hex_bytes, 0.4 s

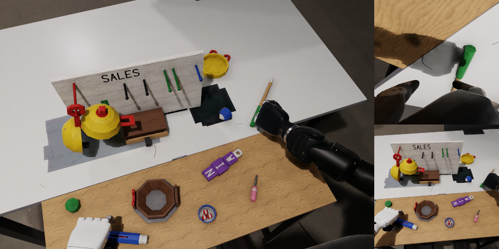R 262 814 494, 26 84 48, -89 2 45, 45, tips -31 77 171, -33 141 178, -32 98 117, -52 101 114, -69 103 109. L -196 823 148, 14 96 23, 8 -24 97, 59, tips -7 75 175, -7 148 186, 6 98 122, 25 101 123, 44 103 122. Camera 862, 0 87 50, 100 0 0

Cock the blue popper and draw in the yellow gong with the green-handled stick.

85B97687A8008087FE90F80080080080080080080080080080080080080080080080E7E68548068008056D8800800800800800800800800800800800800800800800
